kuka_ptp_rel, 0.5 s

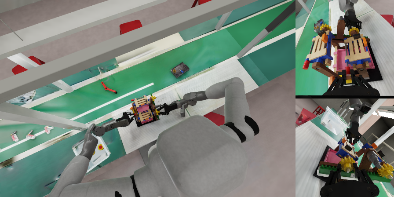R joints 49 44 -124 -72 -27 -50 -53, 256 -64 81, 13 99 0, 71 -9 70, 29. L joints -40 67 83 -95 -25 -29 -34, 311 113 100, 5 -89 -45, -94 11 -32, 12. Camera 129 95 1014, 26 -13 -96, -45 -89 0

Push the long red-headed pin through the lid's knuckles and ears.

R: GRIP(28.6)
L: PTP_REL {A1 0.04, A2 -0.54, A3 0.05, A4 -0.89, A5 0.45, A6 1.28, A7 0.77}
L: GRIP(8.4)
